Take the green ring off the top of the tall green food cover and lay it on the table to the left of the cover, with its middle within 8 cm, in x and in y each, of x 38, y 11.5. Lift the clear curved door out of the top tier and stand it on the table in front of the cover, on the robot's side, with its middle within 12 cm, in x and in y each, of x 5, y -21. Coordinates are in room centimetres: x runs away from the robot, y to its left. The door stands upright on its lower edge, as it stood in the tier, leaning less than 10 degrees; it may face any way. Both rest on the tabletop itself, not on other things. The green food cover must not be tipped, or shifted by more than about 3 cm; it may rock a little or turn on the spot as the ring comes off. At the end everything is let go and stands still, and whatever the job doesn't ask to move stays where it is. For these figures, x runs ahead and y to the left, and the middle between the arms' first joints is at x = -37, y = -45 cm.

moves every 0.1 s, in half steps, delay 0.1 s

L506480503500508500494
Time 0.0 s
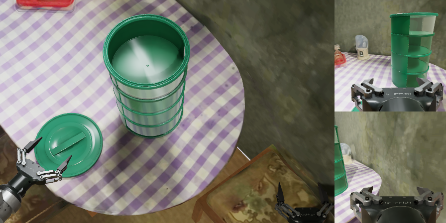C566 R589775327499525597600501500102e592752163 L426776351550526582585500448102e425758209

L510460505500514502494
L517420514500526504482
L529394515498538504485
L536378524499544508475
L542382526497546508483
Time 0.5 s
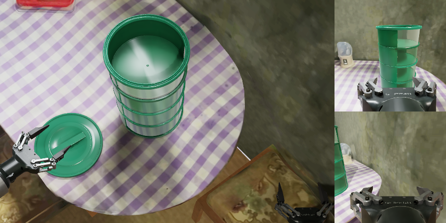C566 R589775327499525597600501500102e592752163 L431758353567529568571500430082e411750219

L553388531495546510477e387384606
L559394536495546514485e393354612
L570414541492544519482
L576422548492542521489
L589446553492540525491e503400657
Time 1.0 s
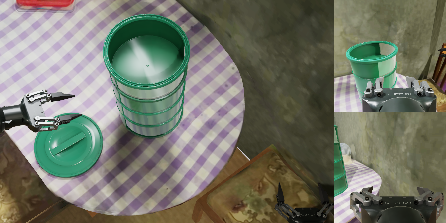C566 R589775327499525597600501500102e592752163 L449731361585540534536503407052e389722249

L598460562491538531495e539428675
L614466569491538533500e553402678
L625462576492538537500e565356679
L602468566495532536500e562346647
L579472558497526534500e561348620
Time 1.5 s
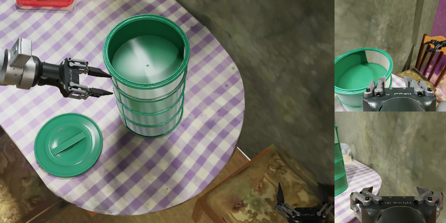C566 R589775327499525597600501500102e592752163 L470725371584554509510500401045e393705278

L540476544499516526500e543384577
L511482529500506516500e524428539
L493492513501498506500
L492506501
hold
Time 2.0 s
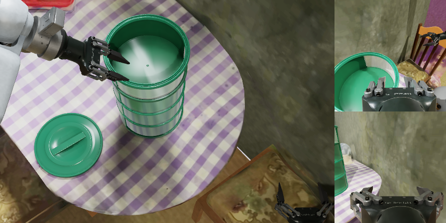C566 R589775327499525597600501500102e592752163 L478722378577564501501500400045e400688291

hold
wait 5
L508514499
L517526496
L529548489498502500492
L536560485498504500492
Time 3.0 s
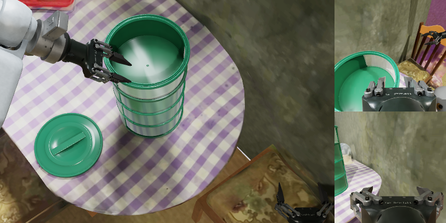C566 R589775327499525597600501500102e592752163 L480725378576565502502501400044e399689291

L538556486498504500490
L537542490498502500494
L535528493500502498494e504496504
L529524495e503492506
L514512497500502500467
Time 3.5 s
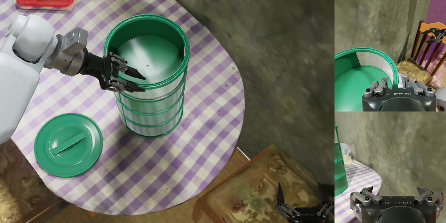C566 R589775327499525597600501500102e592752163 L487736376577564501501501400032e400691291

L508502499500502500469
L506498499500500500480
L504498500500500500490
L502498500500500500490
L502498500500500500490
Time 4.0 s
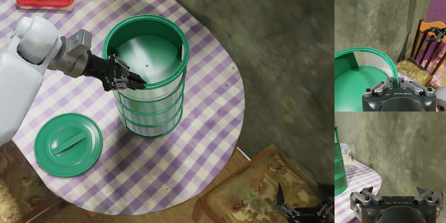C566 R589775327499525597600501500102e592752163 L489737376576565501501500400011e400690292

L502492500496500500490
L502486500494500499490
L502478502490500499490
L502470502488500499490
L504462504488500499490
L504458504488500499490
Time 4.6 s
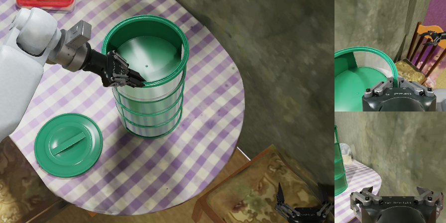C566 R589775327499525597600501500102e592752163 L488733376576565496501492400011e402689294

L504460504498500498490e507472509
L502462504506500499490e495470493
L498472498514502499490
L502482496518502500490
L505490494510502499490
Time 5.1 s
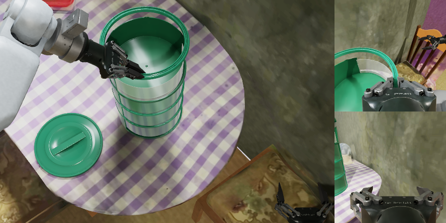C566 R589775327499525597600501500102e592752163 L488725376576565498501495400011e402684294

L506492497
L502496498
L502496500
L504498500
L504498500
L504498498
L504498498
L504498500
L504498500
L502498500
L504498500
L504498500
L495498508500492500490
L486498517500482500490
R494484503500492500494 L469496533500468498490
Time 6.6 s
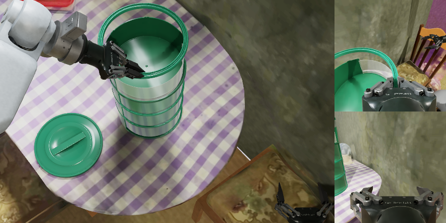C566 R589775327499525597600501500102e594752164 L487725377576565503505498400011e400684291

R485470507500482500494e551492511 L459496546500458498490
R481444514500470498486e578490524 L453500554500452500490
R472432517498462496489 L452500558500452500490
R474420520503462494484 L450500561500452500490
R472422519502462496489 L447502569500450500490
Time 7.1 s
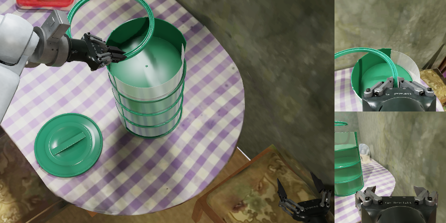C566 R583765329476527593597502524088e608750169 L475724392568565534545499411011e394685283

R468428523500462496485 L445500573500450498490
R465430527499462494490 L442502575500450498490
R459434530499462492486e609468601 L430502584500448502490
R455436534499462492490e610456611 L427502585498450502490
R444446535497462492487 L425522589498450502490
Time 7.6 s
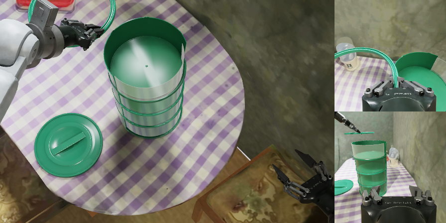C566 R572747334446529579583500556067e631746190 L458724413545564562582498442011e393679282

R440446538497462492491 L419544593500450502490
R429448543497462490489e560454650 L439592566500464500490
R427450549497464490493e545448659 L460622544500476500490
R421462551495466487492 L478646520496488500490e518532526
R416464554495468487495 L497646506
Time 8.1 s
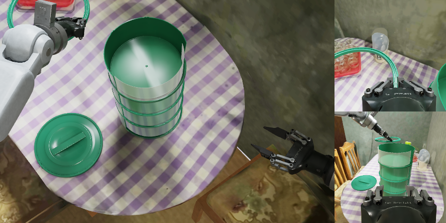C566 R553735344425537555559498581052e646736226 L443743431523564574596499472011e398681289

R410468554495470489495e493440654 L498646500
R410472556495472487500e492418646 L498650496
R414484556495476485500 L500648496
R410486556495478485500 L500646498
R408492555495478485500e444430621 L498648498e534582521
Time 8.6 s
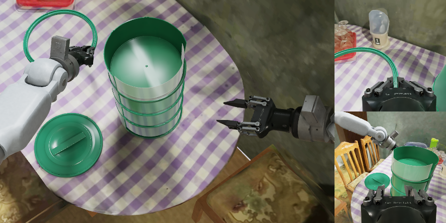C566 R530728356419548533536497593046e640723263 L443779431523564573596498472011e404692296

R410492556495480487500 L494646499e540592518
R410494558495480487500 L492646499
R410494556495480487500 L492640501
R410494558495482485500e403412591 L490620501
R412494558495482485500e390406582 L486600501
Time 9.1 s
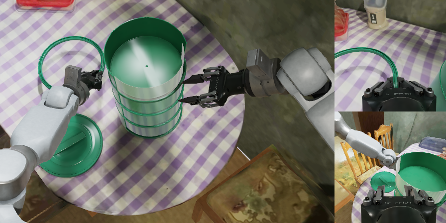C566 R506727368420558514516498599046e621707289 L444815431523565573596498471011e416712301

R435496548497486488500 L485562505
R452498540497492492500 L488540503e530542499
R480502524496496496500 L491514505e513524495
R493500511e485482507 L496508500
R505502507
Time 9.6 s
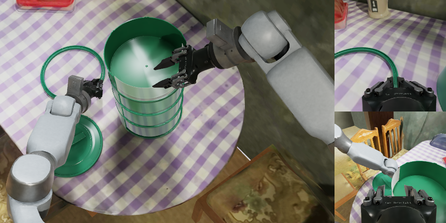C566 R492726376423564504506500600046e602694302 L442827431522565573596498472011e426723303

R504502504 L504502498
L504502498
L504502498
hold
hold
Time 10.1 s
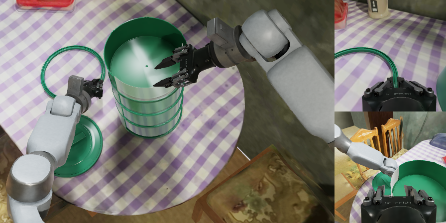C566 R493726377423564504506500600046e602693302 L443827431522565573596498472011e426723303

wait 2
R492512499502500500495 L500502498500498500524
R486526497502500500495 L500502498500498500524
R475546490498500500491 L502502498500500500520
R465556491498500500493 L500500498500500500506
R461550492500498500489e479506506 L494478479
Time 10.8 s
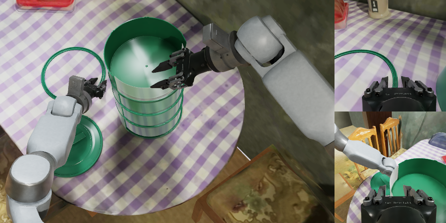C566 R490732377423564506507500600039e601695302 L443827431522565573596498473033e423722302

R462538494500498500492e479496506 L488456461
R474528501500500498491 L475426447500502498510
R474522499500500498494 L478412436500504496510
R486514499498500500470 L473422445500504498514
R494506497498500500473 L484442458500504498509
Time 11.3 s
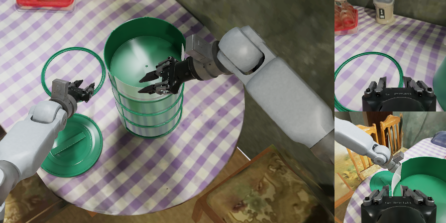C566 R482739376423564505507499600022e596696303 L432812420520564574597499474043e405710292

R500502500500500500483e502488500 L504472480500502498506e474490473
Re502488500 L503490494e491504487
R502496500 L510502497
R500486498 L502502498
R500454498
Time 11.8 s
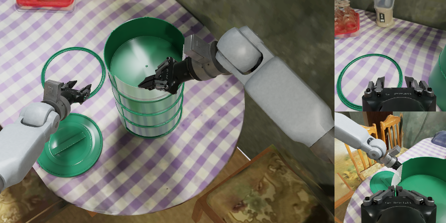C566 R482739377423564506507499600004e596694303 L432807417521564574596498473050e399707287

R501426494
R500398496
R501392494e500428500
R501414494e502434498
R506446497
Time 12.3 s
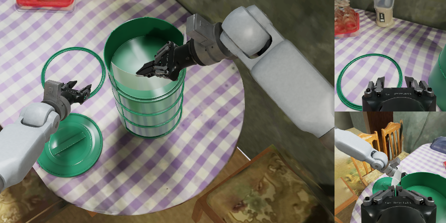C566 R482719375423563505507500600004e596684303 L432807416521564574596498473050e399707287

R504480496
R500494496
R498500496
R498500496
R498500496
R498500496
R498500496
hold
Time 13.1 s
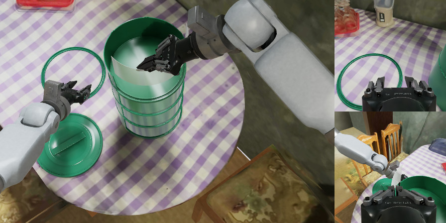C566 R482714375423564506507499600004e597680303 L432807416521564574596498473050e399707287

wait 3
R492500479
R484500458500502500496
R468502418500504500496
R457502387500504500496e552486481
R447514364500500500496e548454479
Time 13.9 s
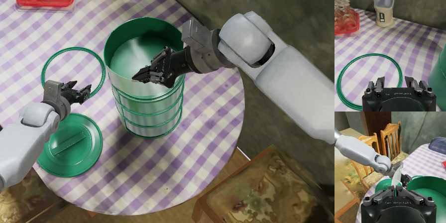C566 R478714365423563508511501599004e603681301 L432807416521564574596498473050e399707287

R455534367502502496496
R461572380502502496496
R464594390502502498496e514526497
R474622417e504536500
R484636442498500498497
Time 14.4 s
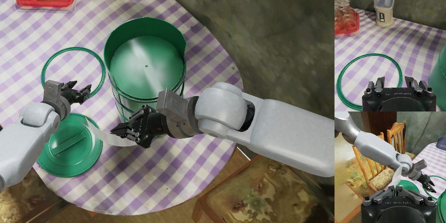C566 R467728337423563512515499599004e610681299 L432807416521564574596498473050e399707287

R495648473
R498646484
R500646496e483552504
R502648500e480556502
R504650500
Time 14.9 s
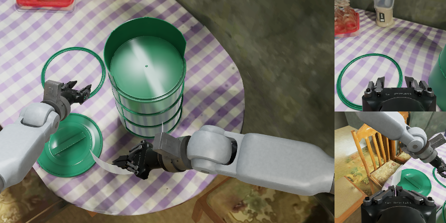C566 R465763332423563512515500599004e608696299 L432807416521564574596498473050e399707287

R504650500
R502648502
R502648502e474600479
R502626500e478594476
R500604500
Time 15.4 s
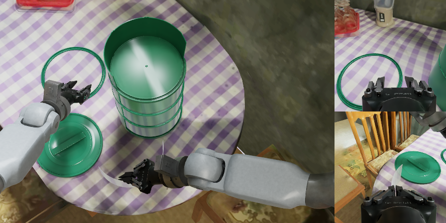C566 R466799332424564512515500599004e602714297 L432807416521564574596498473050e399707287

R500564504
R504544502
R500518504e497524490
R498508500e499518492
hold
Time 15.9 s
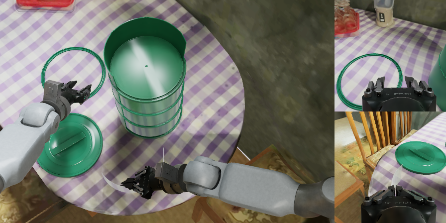C566 R466811332424564512515500599004e599724294 L432807416521564574596498473050e399707287

hold
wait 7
R502502502500500498514
R502502500500500498514
R500500500502500500512
R498496500
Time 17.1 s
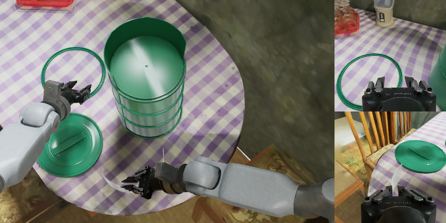C566 R466812332424564512516500599014e599725294 L432807416521564574596498473050e399707287

R498496498
R496496496
R496496496
R517474496500498500517
R537452494500498500517
R559422494500500500521
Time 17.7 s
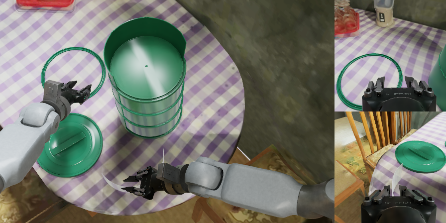C566 R469809331424564512515500599026e603723293 L432807416521564574596498473050e399707287

R570402487500500502513e591460475
R559410490502498502514e579466474
R541428490502498502509
R517460492500498502506
R502482496
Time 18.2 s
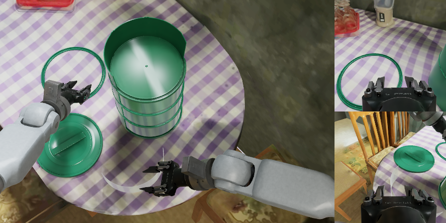C566 R483792330424564512515500599048e619715289 L432807416521564574596498473050e399707287

R498494496
R498494498
R498494498
R496496498
R496496498
R498496500
R498496500
R498496500
R498496500
R498496500
R498496500
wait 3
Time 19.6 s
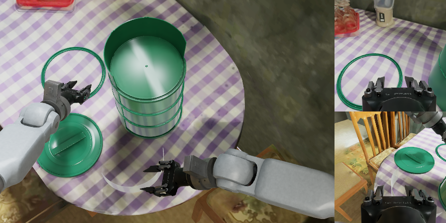C566 R483791329424564511515500599049e620714289 L432807416521564574596498473050e399707287

hold
hold
hold
hold
hold
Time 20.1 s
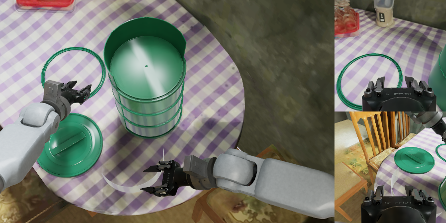C566 R483791329424564511515500599049e620714289 L432807416521564574596498473050e399707287

hold
hold
hold
hold
hold
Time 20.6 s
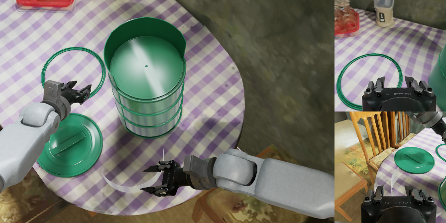C566 R483791329424564511515500599049e620714289 L432807416521564574596498473050e399707287

done
